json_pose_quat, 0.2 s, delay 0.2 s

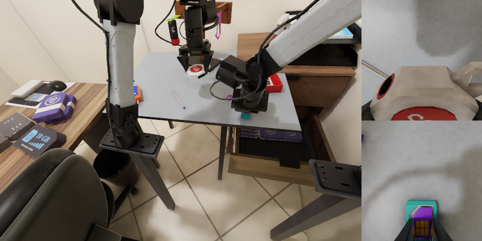R 212 -48 11, 44 -3 -90, -5 -100 1, 17. L 300 148 105, -19 -5 -98, -5 -100 6, 72. Camera -241 4 438, 62 29 -73, 28 -95 -14
{"right": {"position": [0.212, -0.048, 0.011], "rotation": [0.010, 0.974, -0.024, 0.226], "gripper": 0.017}, "left": {"position": [0.300, 0.148, 0.105], "rotation": [0.026, 0.995, -0.029, -0.096], "gripper": 0.072}}

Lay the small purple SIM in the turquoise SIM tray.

{"right": {"position": [0.212, -0.047, 0.010], "rotation": [0.010, 0.973, -0.024, 0.227], "gripper": 0.032}, "left": {"gripper": 0.031}}
